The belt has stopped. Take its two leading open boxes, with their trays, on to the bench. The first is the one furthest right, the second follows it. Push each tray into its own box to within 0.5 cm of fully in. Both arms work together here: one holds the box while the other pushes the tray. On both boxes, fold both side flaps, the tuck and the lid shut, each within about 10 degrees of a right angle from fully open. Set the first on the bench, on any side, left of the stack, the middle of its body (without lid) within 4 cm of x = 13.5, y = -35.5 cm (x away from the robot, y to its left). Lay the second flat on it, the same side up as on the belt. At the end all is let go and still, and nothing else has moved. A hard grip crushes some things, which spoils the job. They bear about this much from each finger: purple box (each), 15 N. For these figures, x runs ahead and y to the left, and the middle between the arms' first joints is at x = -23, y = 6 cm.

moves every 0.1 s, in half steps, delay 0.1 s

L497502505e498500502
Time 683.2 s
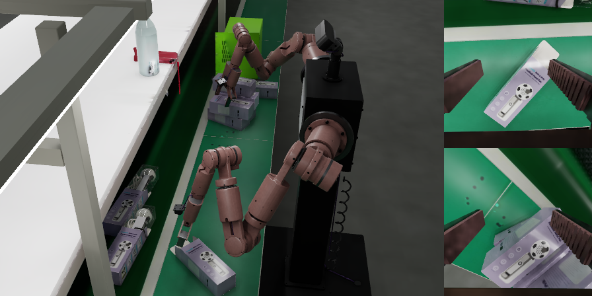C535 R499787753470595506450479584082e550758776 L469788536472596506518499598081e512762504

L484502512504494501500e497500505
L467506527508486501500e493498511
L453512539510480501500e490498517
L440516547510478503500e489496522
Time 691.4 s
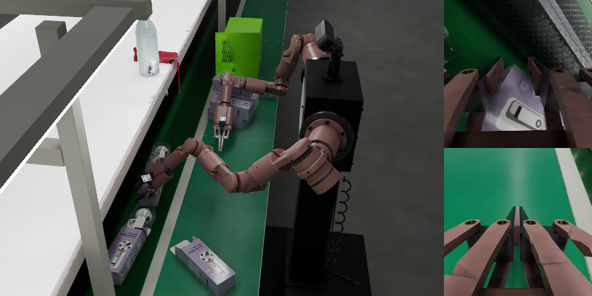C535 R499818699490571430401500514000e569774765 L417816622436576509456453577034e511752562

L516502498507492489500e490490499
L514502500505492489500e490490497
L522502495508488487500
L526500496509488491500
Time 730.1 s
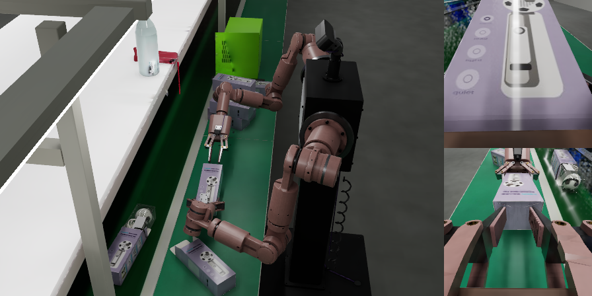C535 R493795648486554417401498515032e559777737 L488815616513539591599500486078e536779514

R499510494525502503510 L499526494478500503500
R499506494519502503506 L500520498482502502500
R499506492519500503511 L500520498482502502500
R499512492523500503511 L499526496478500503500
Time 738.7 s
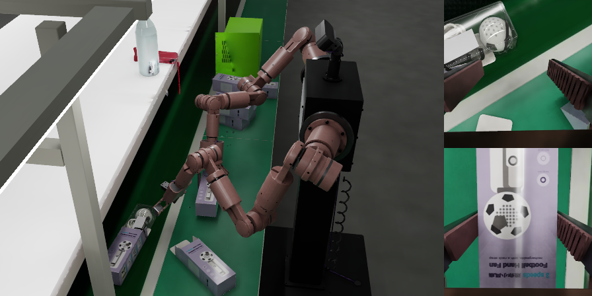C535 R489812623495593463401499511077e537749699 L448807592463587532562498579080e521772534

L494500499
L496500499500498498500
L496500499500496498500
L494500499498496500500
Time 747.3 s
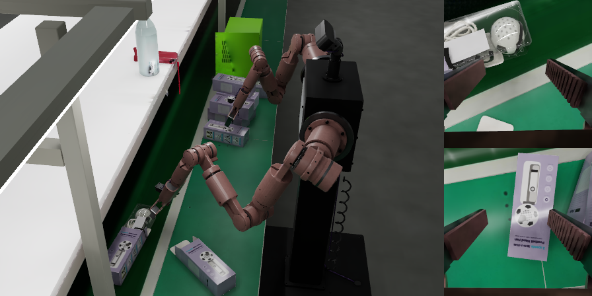C535 R507801730460592506525504597076e563777753 L443810590461589524552500586076e519770538

R493506477497470506492 L500528498500500498492
R495506477497468506492e529490550 L500528498500500498492
R495506478497468506492e530486554 L500528498500500500492
R495508480497468506492 L499528496500500500492
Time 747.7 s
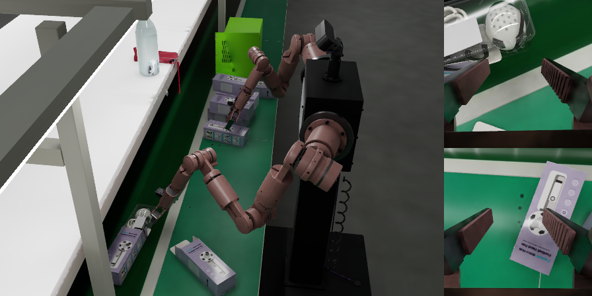C535 R505802724455589493500508600064e568775763 L443816590461589524552500586067e521772537

R498506484499478504492 L490518501500500500492
R501506490500486502492 L479508507500500500492
R497504490498486502492 L475504510500500500492
R499504490498488502492 L475502510500500500492
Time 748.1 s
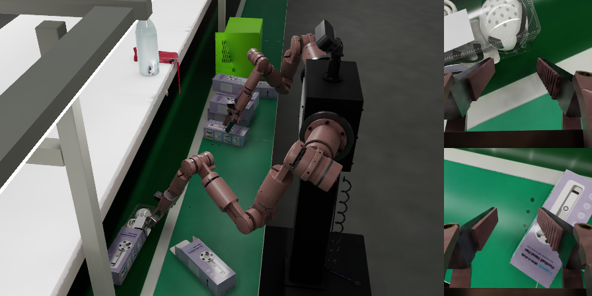C535 R504803720453587484483509598053e573774769 L440820591461589524552500586055e521772537

R499504490498488502492 L475502511500500500492
R499502494498490502492e511492519 L481500509500500500492
R497504490498486502492e513490522 L481498507500500500492
R496508484499480504492 L475498508500500500492
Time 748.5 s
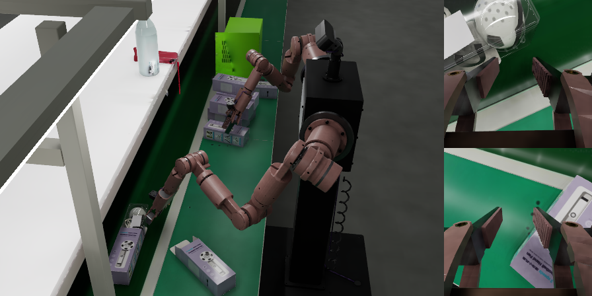C535 R504803718453586478473509596041e575773772 L436821594462589524552499586045e517769539

R498508484497478505492 L473498508500500500492
R499506490498486502492 L483500506500500502492
R499506494500490502492 L482500504498500502492
R498504488499486504492 L476500503500498500492
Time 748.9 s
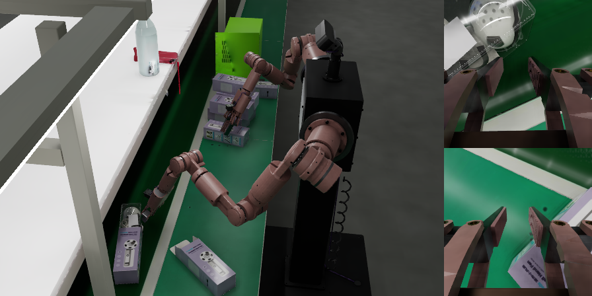C535 R503804715454584471460510591029e579772776 L431821595461589524552500586033e514766541

R498506488498484502492 L472498504500498500492
R498508488498484502492 L472498504500498500492
R497504490498488502492 L480498503500498500492
R499504492498492500492 L480498503500500500492
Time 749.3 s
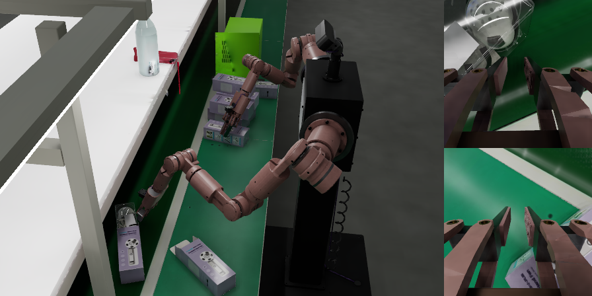C535 R502805712455582465450509586018e580771777 L426821596461589523550500586022e511762542

R499504492498490502493 L474500504500500502492
R499504492498490502494 L472498502500498502492
R499504492498490502495 L472498502502498502493
R499504492498490502495 L472498502503498504495
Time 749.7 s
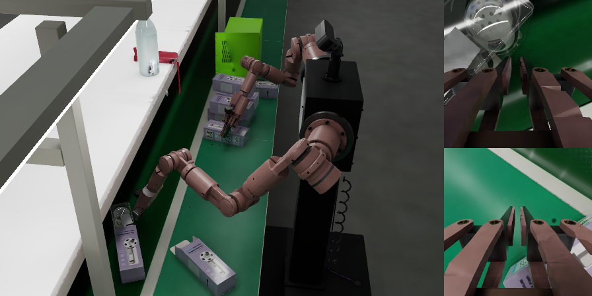C535 R501806710457581460443510582006e581770778 L420821597460589523550500587011e508759543

R499506492498490502500 L474500500500498502495
R497504492500490502500 L472500502500498502495
R499502496 L482498502
R497504490498488502500 L484500500503500506500
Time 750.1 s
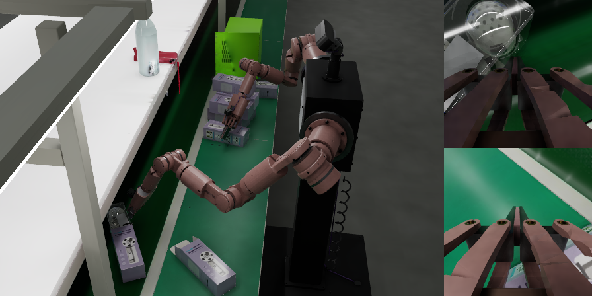C535 R501807709459581457437509577000e582770779 L415821597458588523549500587000e505756544

R496508482497480505500 L476502499506498511500
R496510482497480505500 L473504498506498511500
R499506490498486502500 L484502498505500507506
R499508490498486502500 L484502498505498507500
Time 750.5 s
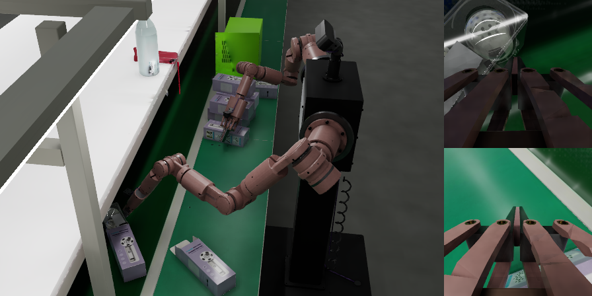C535 R501809706463579451427508568000e581769779 L410820598451583527548500588000e506757543

R496510482497480505500 L476504499506498511500
R495510480497478505500 L474504500506498511500
R496506488498486502500 L486502498503498508500
R497504492498490502500 L500490498
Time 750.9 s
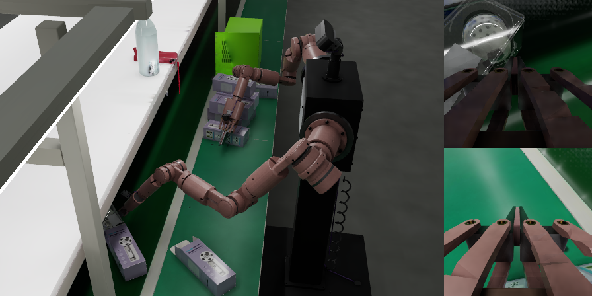C535 R500811702468577444418507557000e580769779 L405820598445578529547500588000e507759541

R497506490498488502500 L506478501
R496508488498488502500 L508474501
R496506488499486504500 L508474501
R498506488498486502500 L508474501
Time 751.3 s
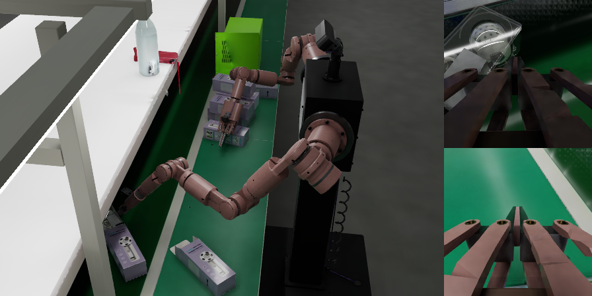C535 R499812700472576441413506549000e578769778 L406816598444577529547500589000e508760541

R499504492498492500500 L504482501
R497504492498492502500 L504484501500500500540
R497506490499488504500 L508478501500500500540
R496508488498486502500 L508474501500500500540
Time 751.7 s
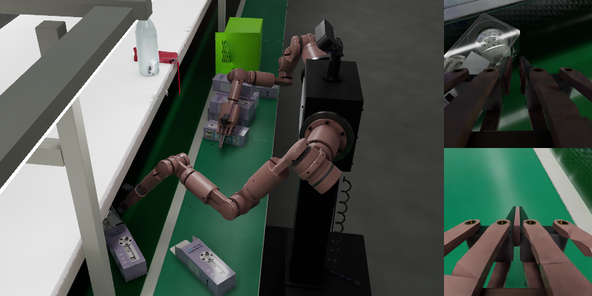C535 R499814698475574438409504541000e575769777 L407812597444578529546500589020e509761541

R496508488498486502500 L508474501500500500540
R496506488496486503500 L506472501500500500539
R497504492498492502500 L504482501500500500526
R497504490498492502500 L505494489500504502510
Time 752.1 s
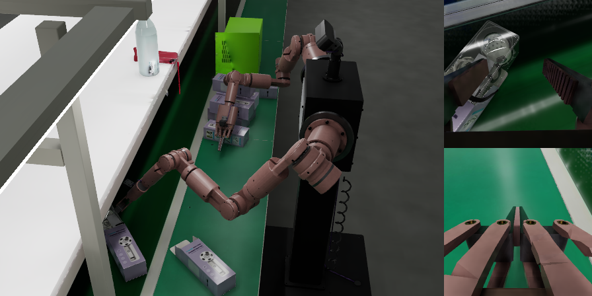C535 R498815696480573434405503531000e572769775 L409806597444578528546501589079e509761540

R498508488498486502500 L507498479501510504500
R496510486498484502500 L508502473501510504500
R496508486497484505500 L508502473501508504500
R496506488498488502500 L507502477500508502500
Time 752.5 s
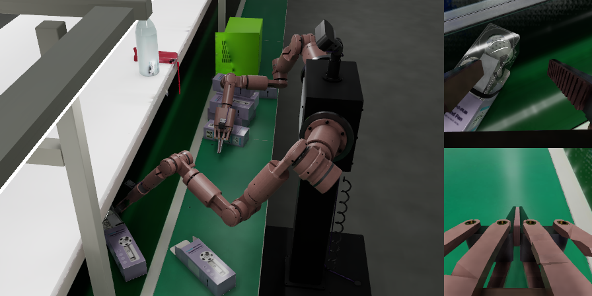C535 R498817694486572432402501521000e569769773 L410805594444576533552501585080e510763536

R497504492500494500500 L507502477500508502500
R497500496498496502500 L506500473501508504500
R500500498 L506500473501510504500
R499502496500496500500 L506500473501510504500
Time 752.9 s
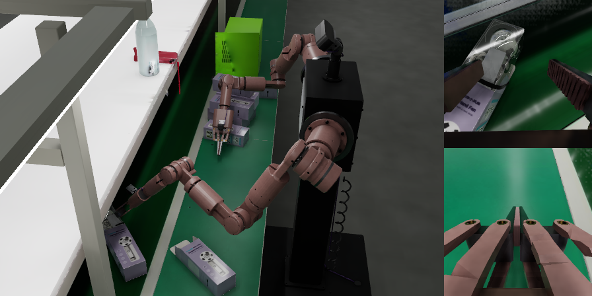C535 R497818692488571430401500516000e566769772 L412806588445575537558502582080e512766529

L507500477500506502500
L507502477500508502500
L507500475501510504500
L506500471501508504500
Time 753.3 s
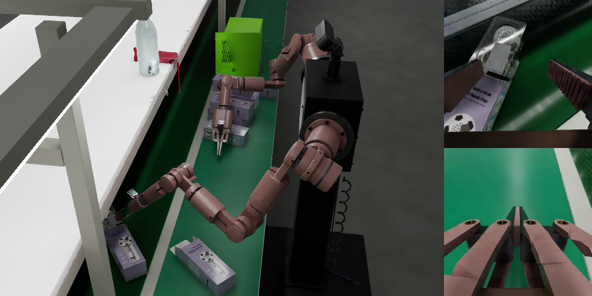C535 R497818692490571430401500515000e566769771 L413806583446573541563503577080e513767522

L508502473501510504500
L507502477499508504500
L507500477498506502500
L509500475500510502500
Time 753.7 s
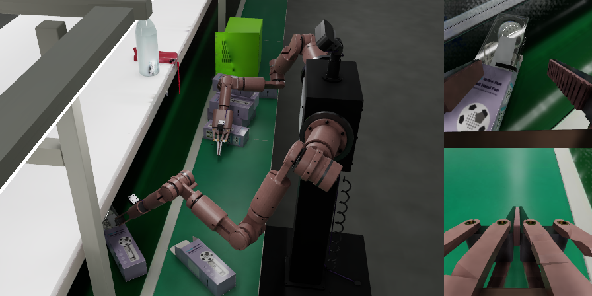C535 R497818692490571430401500515000e566769771 L415806578446571545568505573080e515768515

L506500471501510504500
L506500471501508504500
L507500477501508504500
L507500477501508504500
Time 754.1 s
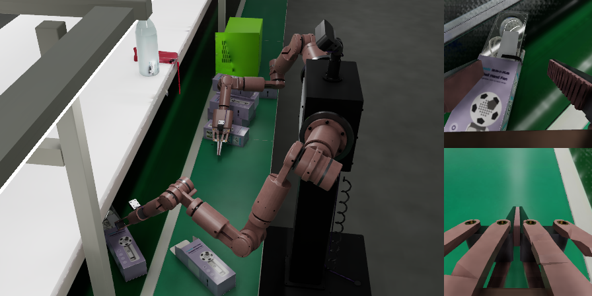C535 R497818692490571430401500515000e566769771 L417806573448570549573507568080e517768508

L507500475501508504500
L506500473501508504500
L508500473500510502500
L507500477498508502500
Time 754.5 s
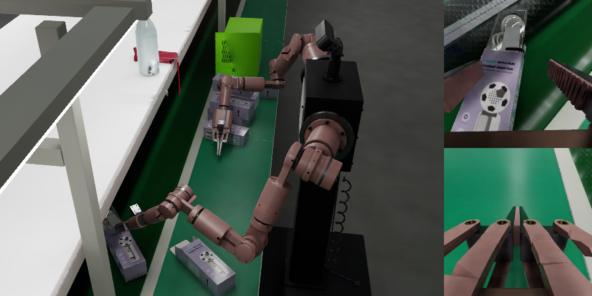C535 R497818692490571430401500515000e566769771 L418805568450568554578508562080e519767502

L505500475499508504500
L507500475501510504500
L508502471501508504500
L508500473501508504500
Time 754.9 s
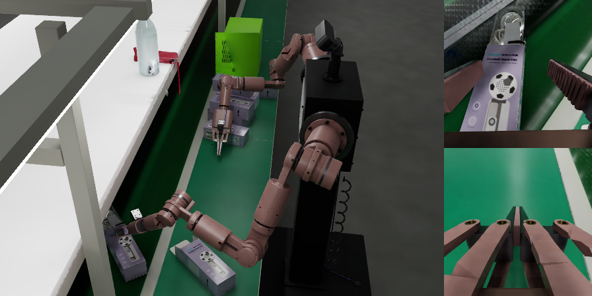C535 R497818692490571430401500515000e566769771 L420805562452566557582511556080e520765496

L507500477500508502500
L505500477500508502500
L507500475501508504500
L506500473501508504500
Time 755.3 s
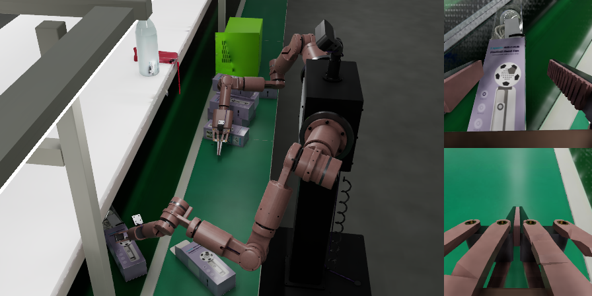C535 R497818692490571430401500515000e566769771 L421805557454565561585513551080e521763492

L507500475500508502500
L505500479500506502500
L502500486
L504500487500504502500
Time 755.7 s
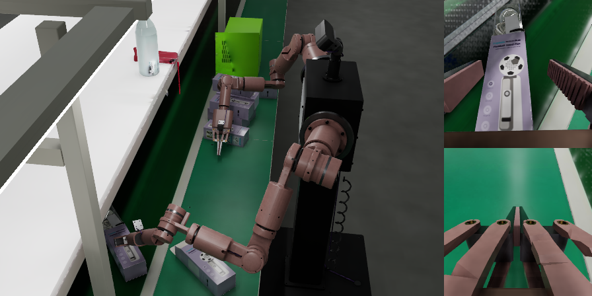C535 R497818692490571430401500515000e566769771 L422805553456564563587514547080e522761488

L504500485498508502500
L504500483500506502500
L504500487
L503500490500504502500
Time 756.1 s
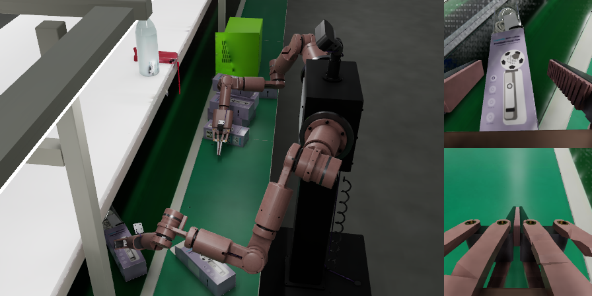C535 R497818692490571430401500515000e566769771 L423805550457563565589516543080e522760486

L503500490
L503500490500502500500
L503500492500504502500
L501500492
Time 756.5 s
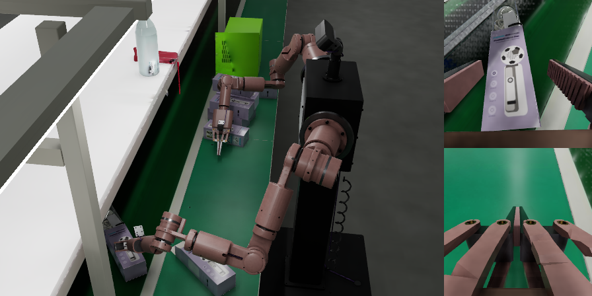C535 R497818692490571430401500515000e566769771 L424805548459562566590517541080e523760485

L501500492
L501500494500502500500
L501500494
L501498496500502502500
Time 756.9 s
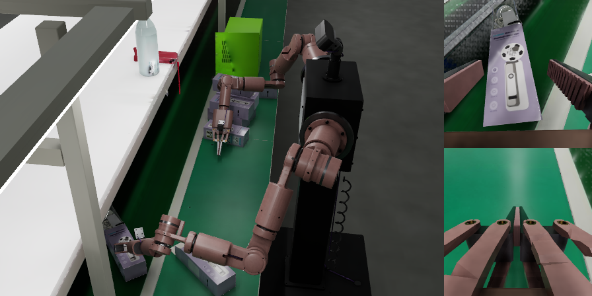C535 R497818692490571430401500515000e566769771 L425806546459562567590517539080e523759485

L501500496
L501500496
L501500496500502500500
L501500496
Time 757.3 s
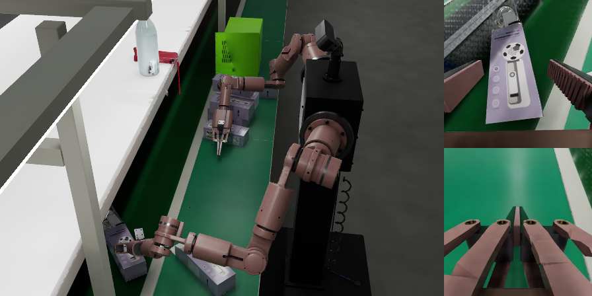C535 R497818692490571430401500515000e566769771 L425806545460562567591518538080e523759484

L499498496500502500500
L501498496
L501500494500502502500
L501500496
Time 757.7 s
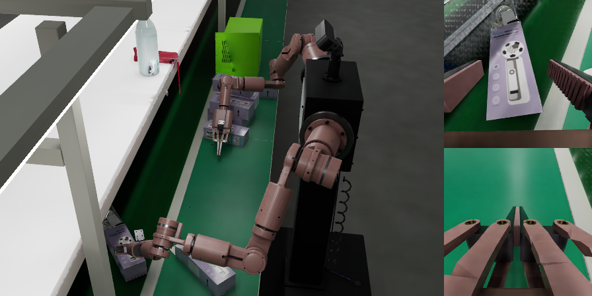C535 R497818692490571430401500515000e566769771 L425806544461562568591518537080e522758484

L501500496
L499500496498502500500
hold
hold
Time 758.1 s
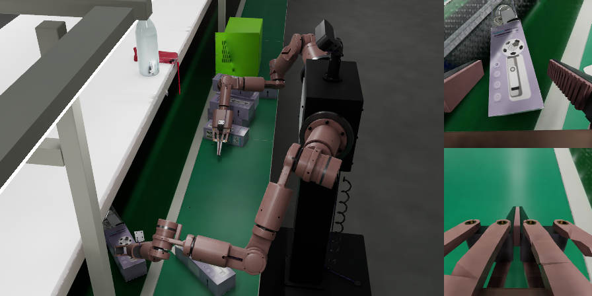C535 R497818692490571430401500515000e566769771 L425806543461562568591518536080e522758483

hold
hold
L498512500
L494522501500502500500
L492524503
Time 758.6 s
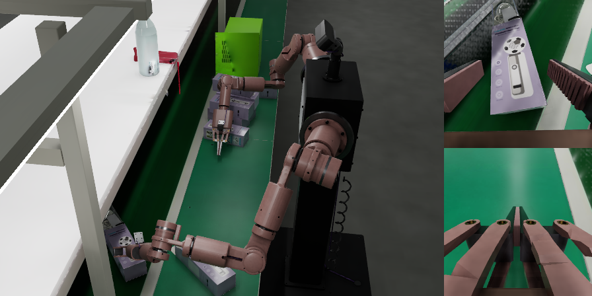C535 R497818692490571430401500515000e566769771 L425808542461562568592519535080e522758484

L492522503502502500500
L492514501
L490504497
L489502495500498498500
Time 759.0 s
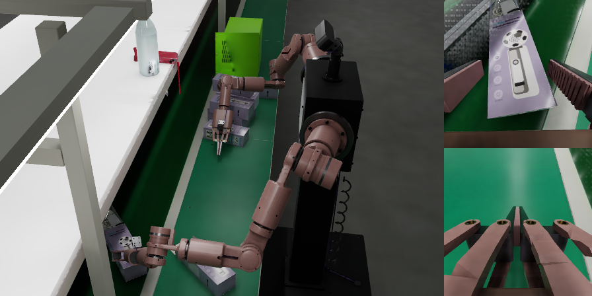C535 R497818692490571430401500515000e566769771 L423811542462562569592519534080e519757486

L489504493501496496500
L493510495508488487500
L497518494511482480500
L501518496510484483500
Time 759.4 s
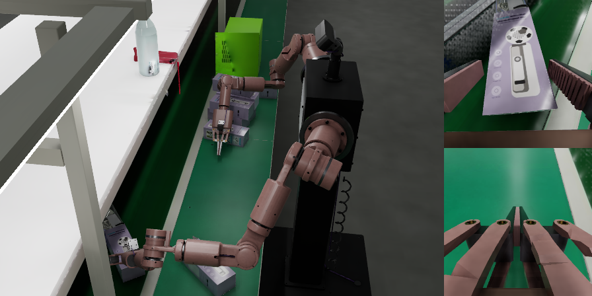C535 R497818692490571430401500515000e566769771 L421813541462562569591510541080e518756487

L502514498510486484500
L500518500505492491500
L499524504
L499526504
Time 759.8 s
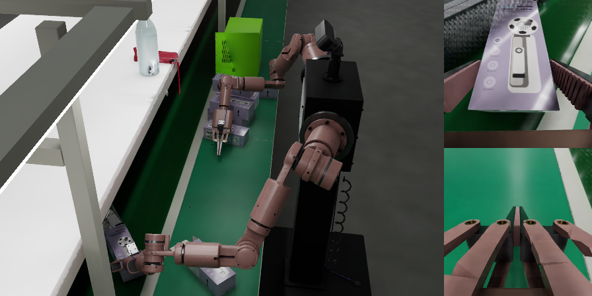C535 R497818692490571430401500515000e566769771 L422817541462562569587500549080e517757488

L499524504
L499518504
L499516504
L499518504
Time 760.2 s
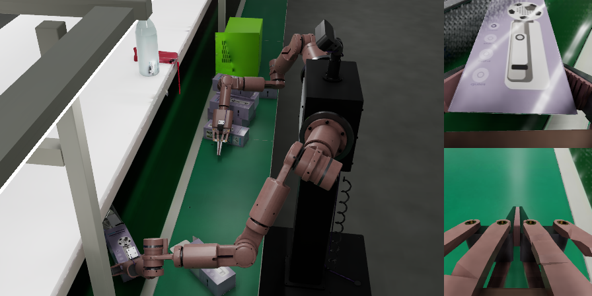C535 R497818692490571430401500515000e566769771 L421822541462562568587500549080e516758490

L499514504
L498504502500500500495
L500500500500500500495
L500500500500500500492
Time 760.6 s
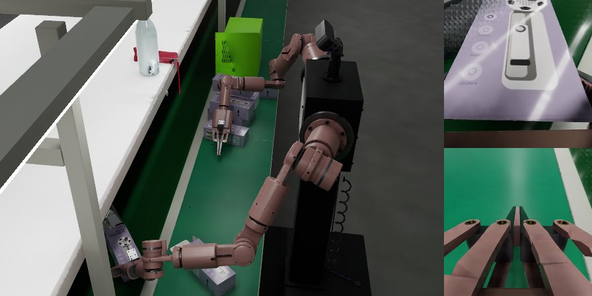C535 R497818692490571430401500515000e566769771 L421824542462562569587500549080e516758491

L500500500500500500495
L500500500500500500495
L500502500500500500506
hold
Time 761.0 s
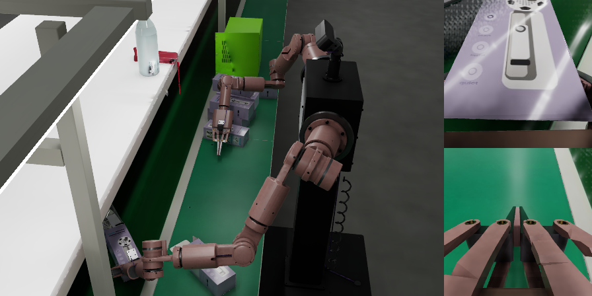C535 R497818692490571430401500515000e566769771 L421824542462562569587500549079e516758491

L500500500
L500488500504500501500
L500478500506500503500
L501476496513500508500
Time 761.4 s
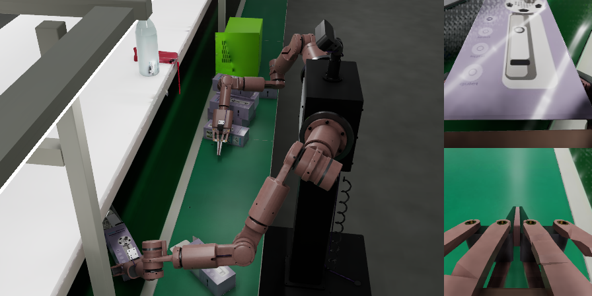C535 R497818692490571430401500515000e566769771 L421822543462560570588500548078e516758491

L503476495520500511500
L501476494522500511500
L501474494522500511500
L499484496513498504500
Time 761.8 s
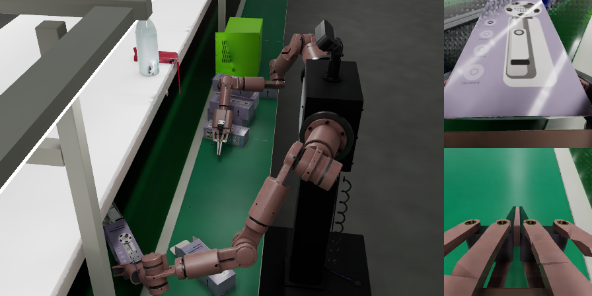C535 R497818692490571430401500515000e566769771 L422817542458546578588500548078e517758491

hold
hold
hold
hold
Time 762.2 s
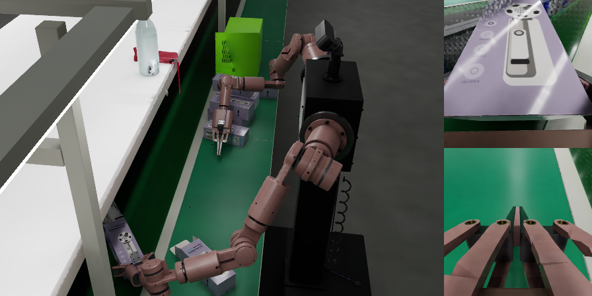C535 R497818692490571430401500515000e566769771 L422816541457543579588500548078e516758492

hold
hold
L499498506500502502500e500500500
L501496522497506505500e500500500
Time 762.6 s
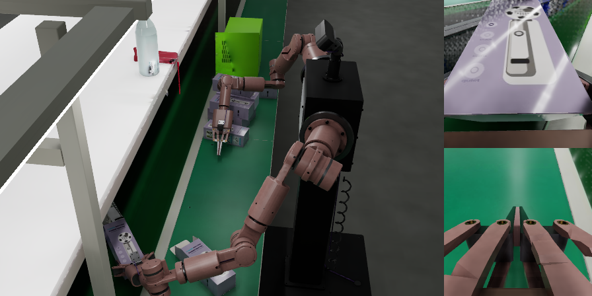C535 R497818692490571430401500515000e566769771 L422816541457543579588500548078e516758491

L504494544493510507500e500500498
L511494567493516509500e495498497
L525496589495524509500e490494499
L542498611495528509500e490494499
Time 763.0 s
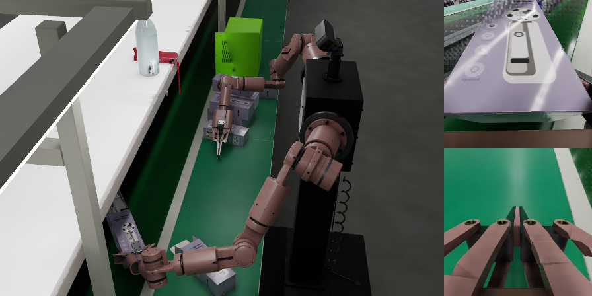C535 R497818692490571430401500515000e566769771 L423814554462543582592507539078e516758491

L564498630497530508500e495498497
L592504639501532504500e496500499
L615508642504534499500e494500503
L636508639508534497500e494502503
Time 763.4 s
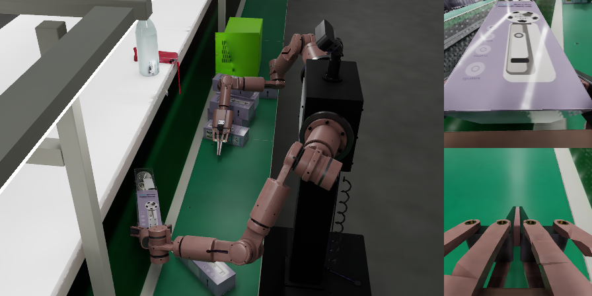C535 R497818692490571430401500515000e566769771 L439813583480542589598512517078e514758491

L650506625509532493500e496502503
L656506606509528489500e498504502
L647504585507524489500e498504502
L628500563507520489500e498504502
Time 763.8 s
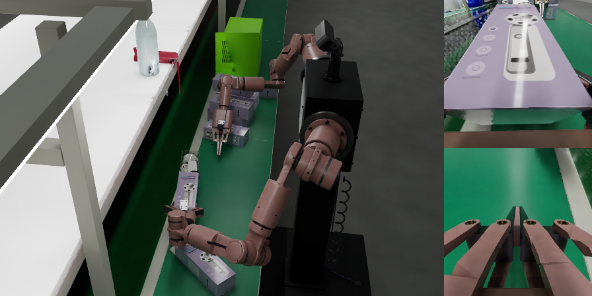C535 R497818692490571430401500515000e566769771 L471814609502536593600506495078e513758492

L599498543505514489500e499504504
L558498522503508494500e500502502
L521500507e500502502
hold
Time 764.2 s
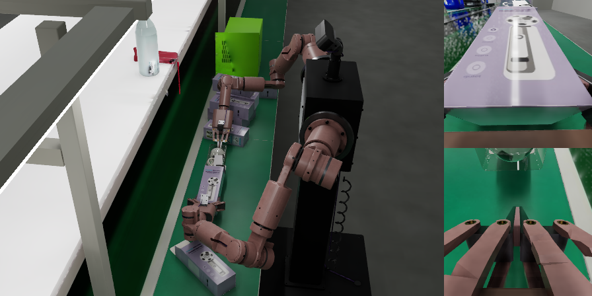C535 R497818692490571430401500515000e566769771 L489814617513532594599500486078e513759492

hold
hold
hold
R499504494 L499512496488500502500
